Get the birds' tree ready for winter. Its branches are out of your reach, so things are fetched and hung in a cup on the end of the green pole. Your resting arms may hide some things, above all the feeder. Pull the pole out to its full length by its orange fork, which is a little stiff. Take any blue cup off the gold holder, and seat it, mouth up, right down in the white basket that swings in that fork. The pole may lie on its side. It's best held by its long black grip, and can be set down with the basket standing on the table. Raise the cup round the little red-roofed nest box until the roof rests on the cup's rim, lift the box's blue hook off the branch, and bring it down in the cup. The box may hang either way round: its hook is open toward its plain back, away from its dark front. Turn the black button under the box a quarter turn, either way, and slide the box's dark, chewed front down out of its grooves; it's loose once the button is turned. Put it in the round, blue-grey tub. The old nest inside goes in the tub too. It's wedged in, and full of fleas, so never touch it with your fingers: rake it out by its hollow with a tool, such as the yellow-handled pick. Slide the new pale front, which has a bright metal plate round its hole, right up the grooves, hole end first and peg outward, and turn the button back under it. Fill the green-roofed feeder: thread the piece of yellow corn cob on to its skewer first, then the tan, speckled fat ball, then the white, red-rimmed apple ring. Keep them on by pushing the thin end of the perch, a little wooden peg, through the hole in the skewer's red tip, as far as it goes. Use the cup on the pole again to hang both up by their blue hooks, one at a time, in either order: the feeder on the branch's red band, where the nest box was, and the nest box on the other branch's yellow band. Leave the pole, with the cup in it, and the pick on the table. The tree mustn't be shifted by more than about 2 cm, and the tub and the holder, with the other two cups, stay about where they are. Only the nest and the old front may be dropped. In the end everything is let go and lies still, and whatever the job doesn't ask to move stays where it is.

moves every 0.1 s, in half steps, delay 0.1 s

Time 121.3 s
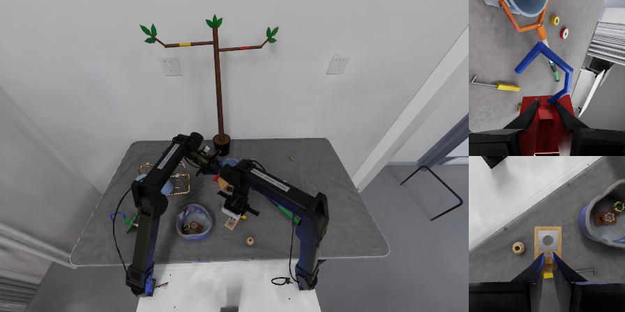C547 R501675326480594472418500557008 L488669379576564489564426519016

R506474509492546502493
R506474509492546502493
R506474509492546502493
R506476509490544502493
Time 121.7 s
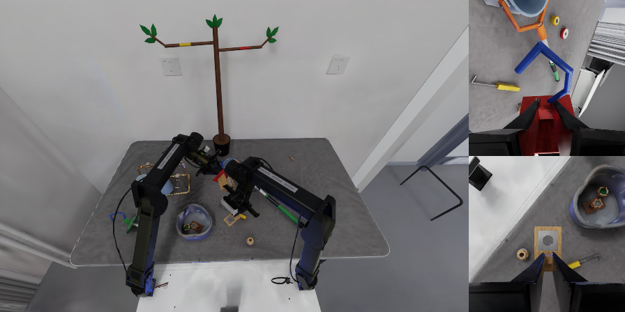C547 R502670327472593475437502578008 L488669379576564489564426519016

R506476509491544504493
R506476509489544505493
R504474509489546505493
R504476509489544505493
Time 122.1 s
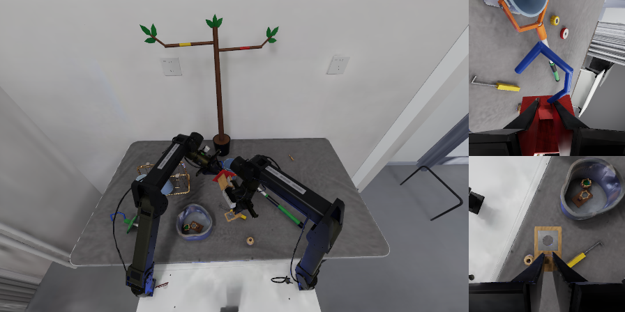C547 R502666328464591478460507591008 L488669379576564489564426519016

R505478511489544505492
R505478511487544505492
R505478511487544507492
R505478511487544507492
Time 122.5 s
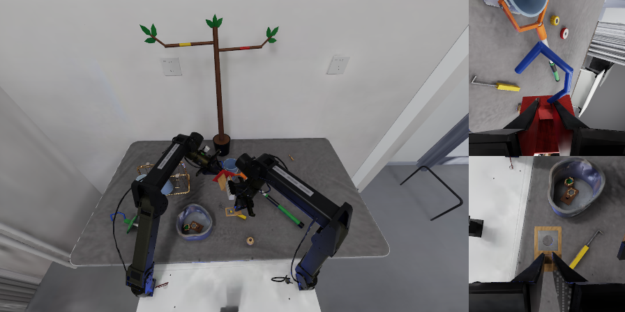C547 R503663329457588481483513598008 L488669379576564489564426519016

R505478513487544507492
R503478514485542507492
R505480513486542509492
R505482513486542509492
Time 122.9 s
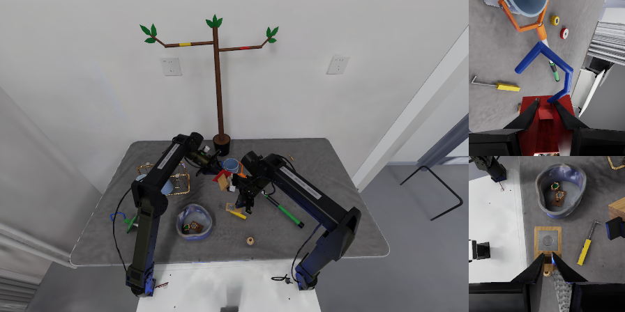C547 R504660331449585486511523597008 L488669379576564489564426519016

R503482514486542509492
R503484514486542509492
R503486516486542509492
R503488516484542510492
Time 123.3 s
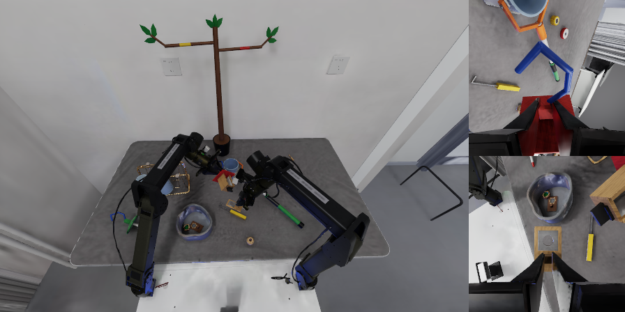C547 R505658332442581491534534588008 L488669379576564489564426519016

R504490518484540510492
R504492518484540510492
R504494518484540512492
R504500518482540512492
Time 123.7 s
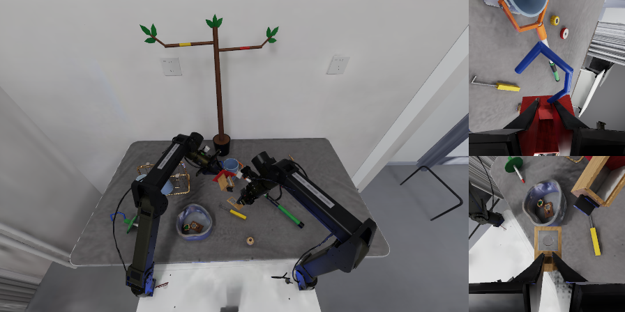C547 R505658334437578496552546572008 L488669379576564489564426519016

R504502518483540514492
R504506518483538514492
R504506520483538514492
R505508521483538514492
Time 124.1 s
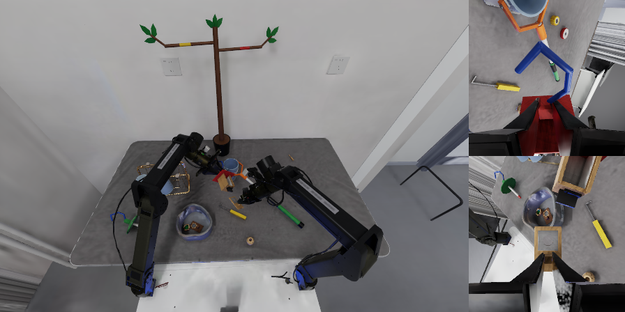C547 R506660335432573501564559550008 L488669379576564489564426519016

R505508521483538514492
R500500527492526510492
R494494530499514506492
R494492530505508503492
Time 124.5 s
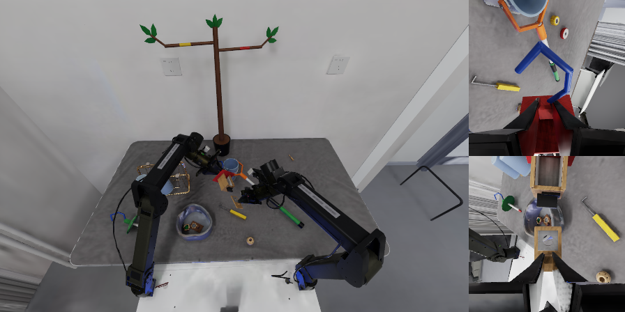C547 R506663337428569506567568530008 L488669379576564489564426519016

R496490528504506501492
R498488527506504501492
R498492527506504501492
R497492525506504501492
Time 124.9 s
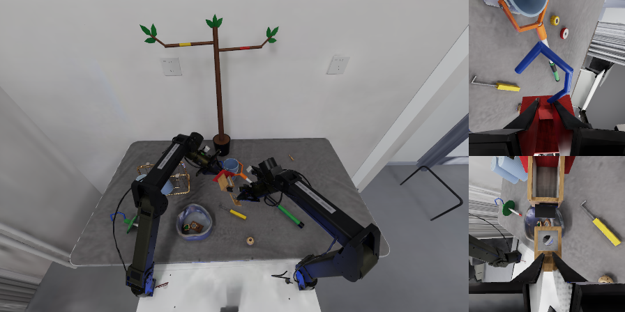C547 R505663341428569507568568527008 L488669379576564489564426519016

R498490521507504503492
R501488516507504503492
R503490512506502501492
R502490510506502501492
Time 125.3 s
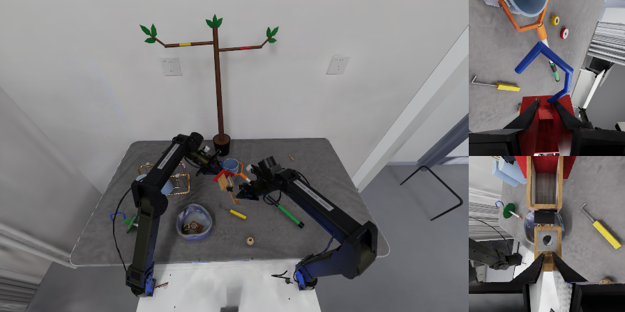C547 R504663342427568507568569526008 L488669379576564489564426519016

R502492510506502501492
R502490510506502501492
R502492510506502501492
R502496508
R503498505
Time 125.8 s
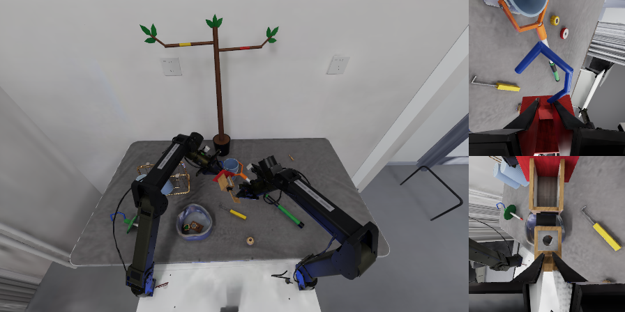C547 R504662343427568509567569527008 L488669379576564489564426519016

R502500502
hold
hold
hold
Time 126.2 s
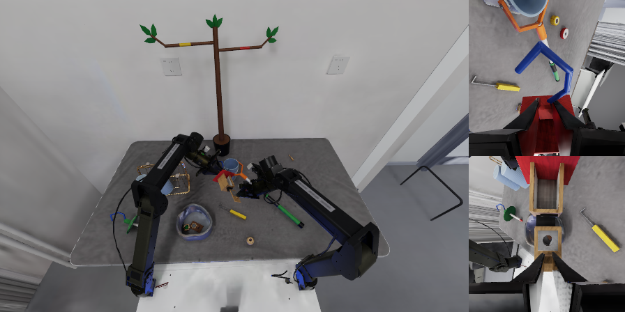C547 R505662343427568510567569527008 L488669379576564489564426519016

hold
R496496509497500497492
R491492516497502495492
R494496511
R496498509
R494500510
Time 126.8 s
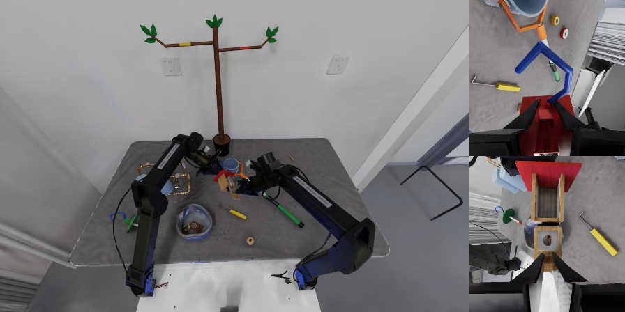C547 R504661346429569511569567527008 L488669379576564489564426519016

R496500509
R498500509
R496498511
R497500507
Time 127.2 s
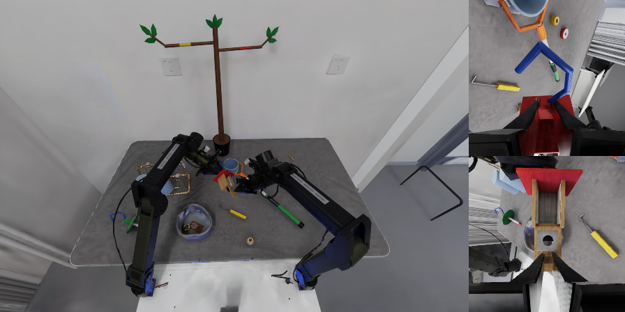C547 R503661348429569510569567527008 L488669379576564489564426519016

R497502507
R496500509
R497500507
hold
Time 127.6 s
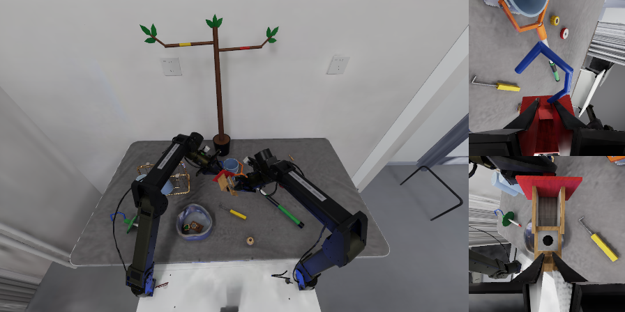C547 R502661350429570511569567526008 L488669379576564489564426519016

hold
hold
hold
R494500511
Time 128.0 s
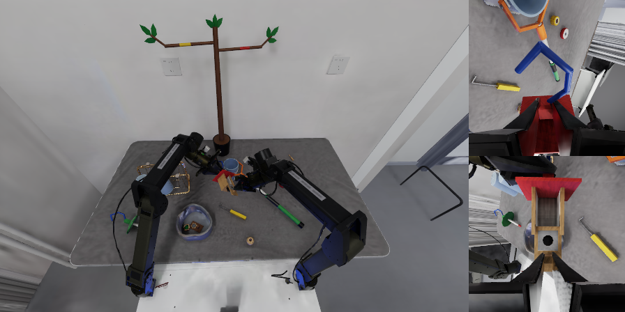C547 R502661350429570510570567526008 L488669379576564489564426519016

R489500525
R489500533
R489500533
R490500529
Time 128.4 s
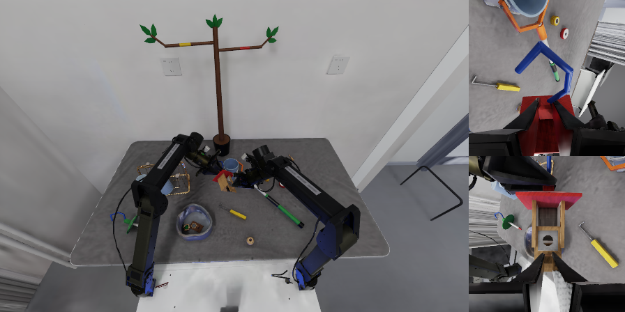C547 R500661355429570510569567526008 L488669379576564489564426519016

R491500524
R493500524 L503500497
R496498519 L507500492
R495498522 L508498490
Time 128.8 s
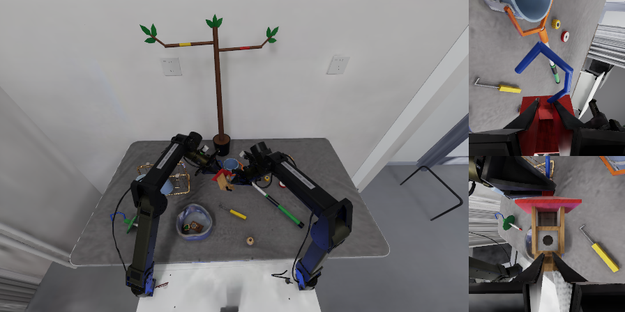C547 R499661358429570507569568525008 L487669380576564491565426520016

R493496526 L508498490
R492496530506504501492 L508496490
R491496535508504500492 L508496490
R492494537511504502492 L508496490
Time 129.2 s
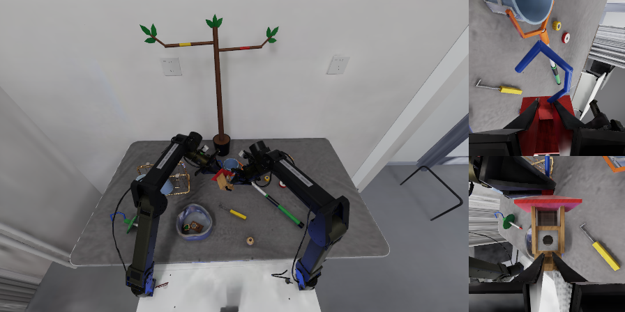C547 R498661358429571505569568523008 L487670381576565492565427519016

R493492534511504502492 L510494488
R495492532513504501492 L509494486497504497490
R495492532513506503492 L511494485497504497490
R495492532515506503492 L511494485497504497490
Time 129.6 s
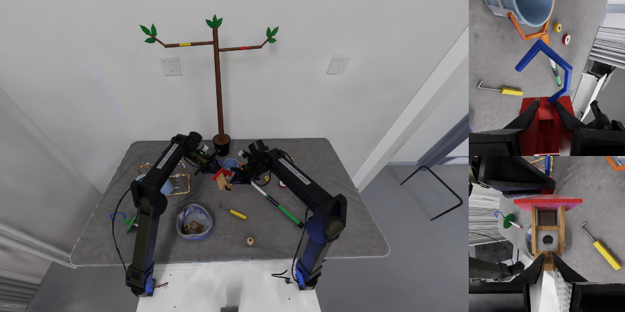C547 R498662359430571503570568522008 L486670381575566493566427519016

R495492532515506503492 L509492486497504497490
R495490532515504503492 L511492485497504497490
R498494521509502502492 L502496491
R497496507 L493498504
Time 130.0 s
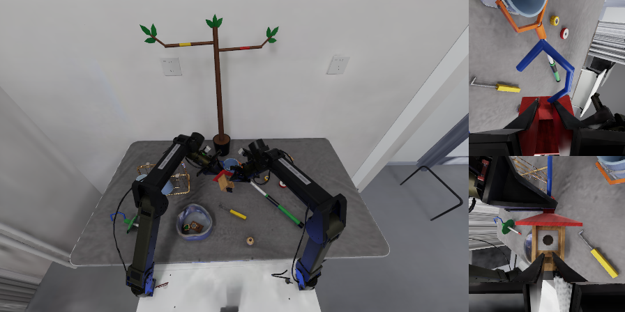C547 R498661362429570508570567524008 L489669379576564490565426518016

R499496506 L495498503
R499496504 L496500501
R501496504 L496500501
R501498504
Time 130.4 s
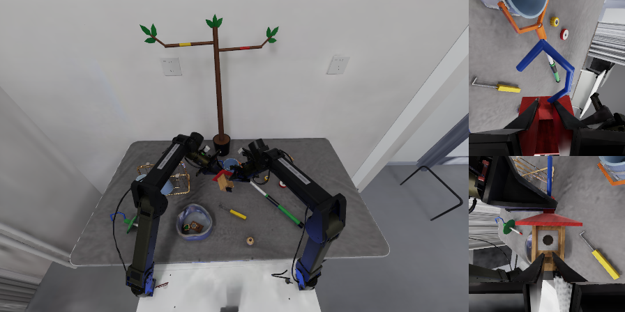C547 R497661362429570508569568525008 L488669379576564490565426518016

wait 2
R500500502502502500518
R500500502502502500518
R502500500500500498514
R501510475487496497500 L493504516504498501490
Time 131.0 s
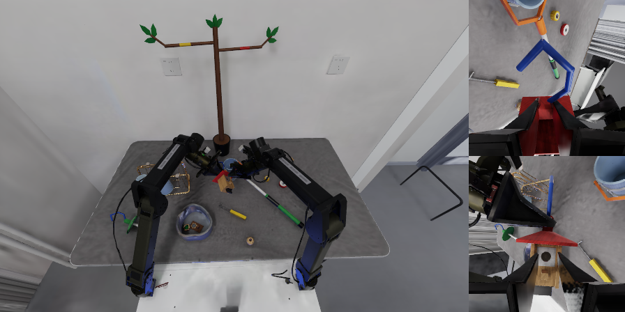C547 R497659366429569515570566528023 L489668377576563487564426519016

R501512475487496497500 L493504516506496501490
R498510482492498500500 L495504513
R498506490 L496502509
R521480491 L497498505
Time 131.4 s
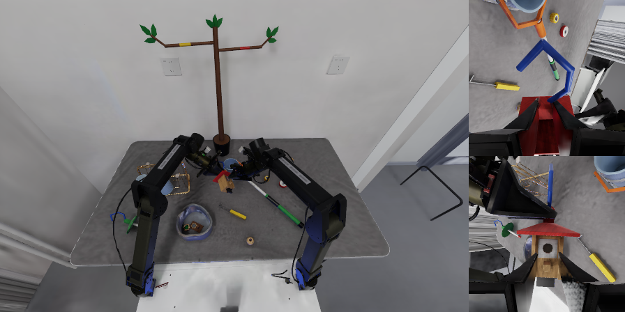C547 R498661364429570511570567526024 L489669378577563488564425518016

R543456493 L497498503
R538452488515500493500
R521462483530498485500
R504474483537498480500
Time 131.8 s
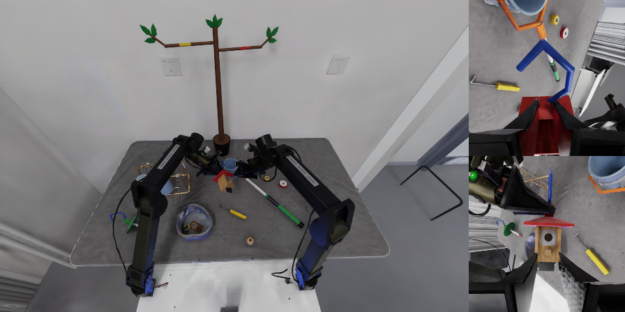C547 R503654362430570514571564529024 L489669378576564489564426518016

R504482491538500479500
R503488495539502481500
R501490496541502481500
R501492496541502481500
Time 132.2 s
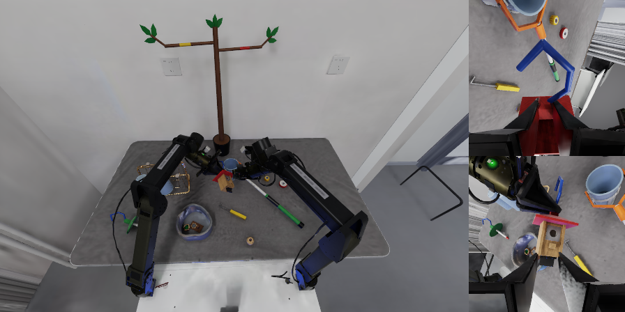C547 R503650358439573530577547543024 L489669378576564490564426518016

R502494498541502481500
R502498498541502481500
R502498498543502482500
R502500498543502482500
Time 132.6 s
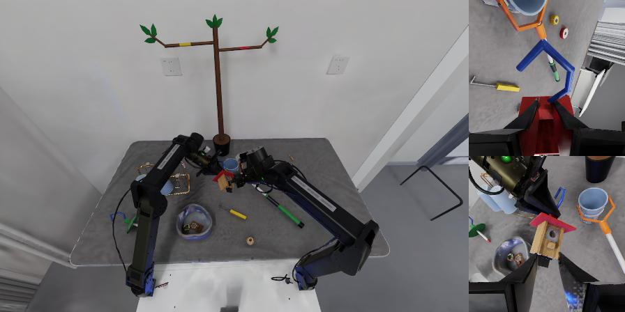C547 R502650356446571546581526553024 L489669378576564490564426518016

R502498500543502482500
R502498498541502483500
R501498496541502483500
R501500496543502482500
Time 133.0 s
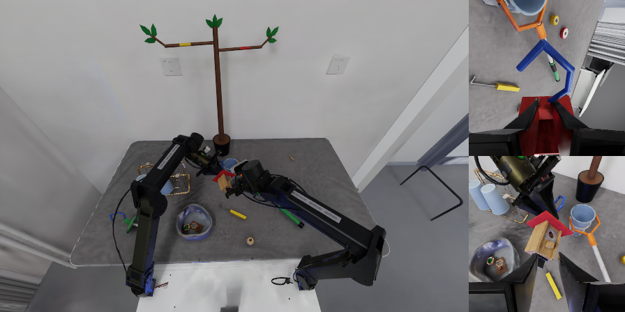C547 R502651353453563562581503558024 L489669378576564490564426518016

R502500498544504484500
R502498498544504484500
R501496496542504485500
R501498496542502485500
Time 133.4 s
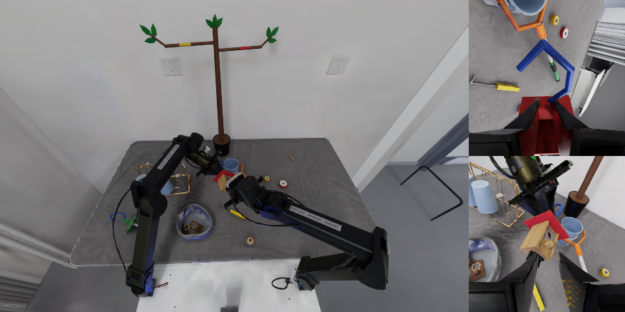C547 R501654351459550576579479557024 L489669378576564490564426518016

R501500494542502485500
R501502494542502485500
R501502494542504485500
R503506493542504487500
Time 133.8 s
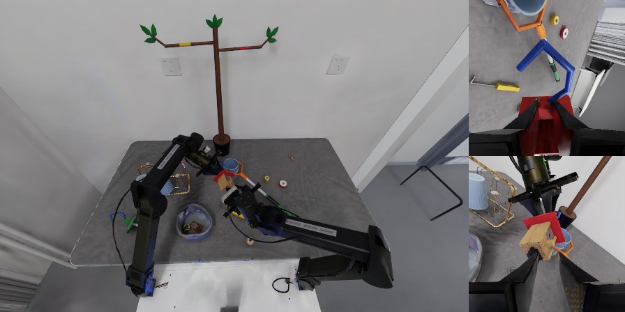C547 R500656348463535586574456550024 L489669378576564490564426518016

R502508491542502487500
R500512492540502487500
R500508492535502490500
R503504493529504494500
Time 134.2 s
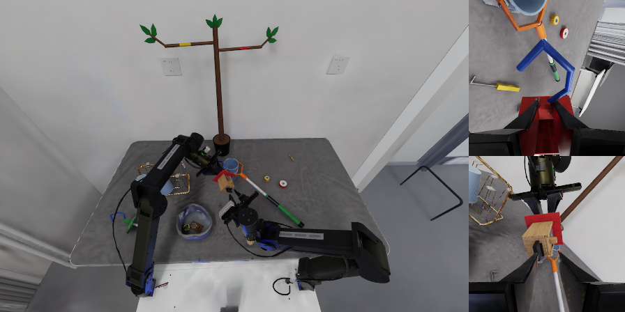C547 R500661346464517592568437538024 L489669378576564490564426518016

R503502495523504495500
R503502497520502498500
R505504497516502499500
R505504495516502497500
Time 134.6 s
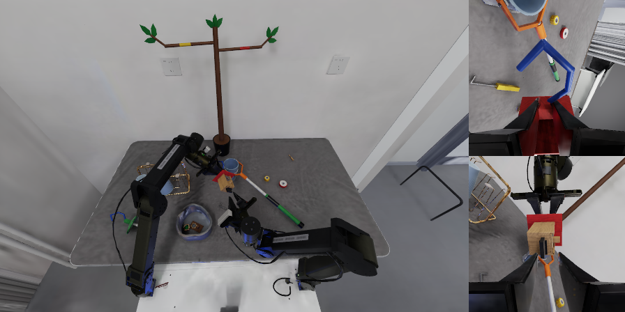C547 R499664345465506593564429529024 L489669378576564490564426518016

R503504495516502497500
R503504497512502499500
R506498499507502503500
R506494499
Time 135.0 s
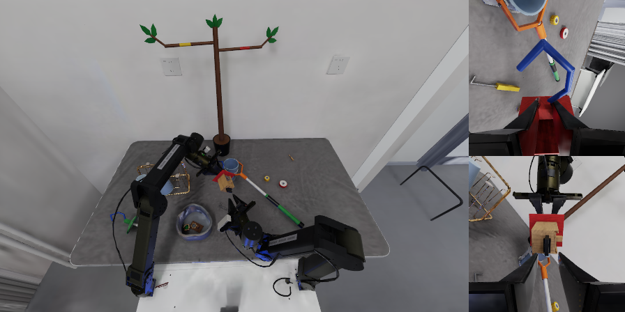C547 R499665345465500594562425523024 L489669378576564490564426518016

R506496501
R506498501
R506500501
R504500501
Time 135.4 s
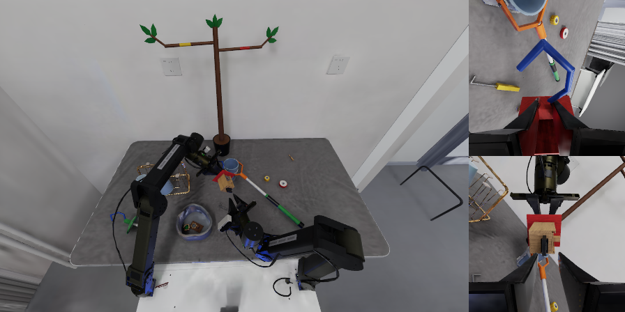C547 R499665344466499594563425522024 L489669378576564490564426518016

hold
hold
hold
R493502514
R487502523500502500500
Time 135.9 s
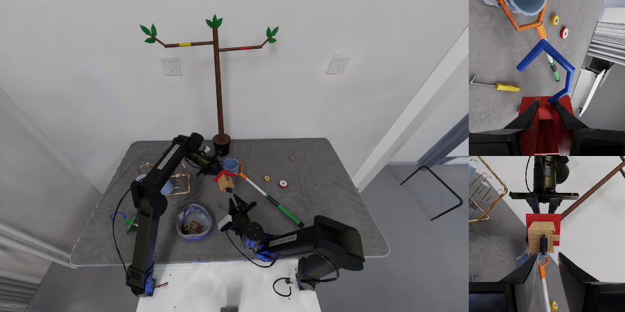C547 R500665345466499594563425522024 L489669378576564490564426518016

R483500526
R489496515
R490498510500500502500
R488498513
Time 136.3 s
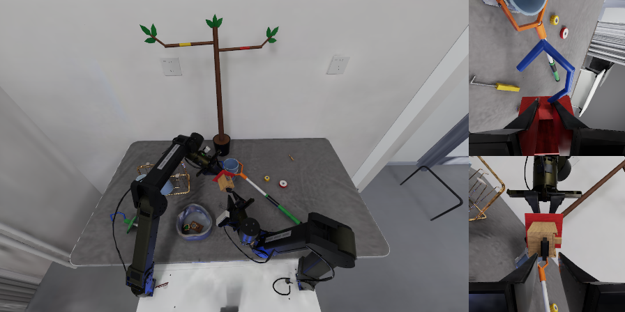C547 R498666349468499595563425521024 L489669378576564490564426518016

R489498515
R489498515
R488500513500500502500
R488500513
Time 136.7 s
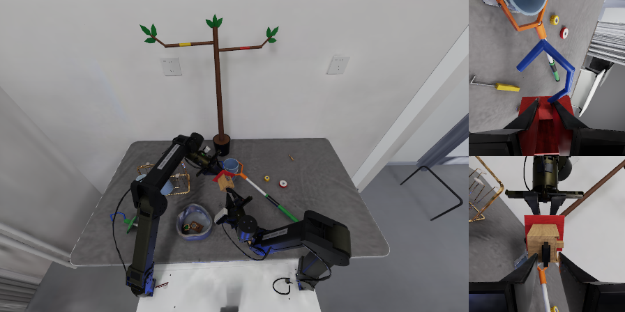C547 R497666351469499595563425520024 L489669378576564490564426518016

R492498508500500502475
R495496503500500502475
R496496501500500500487
R498498500500500500495
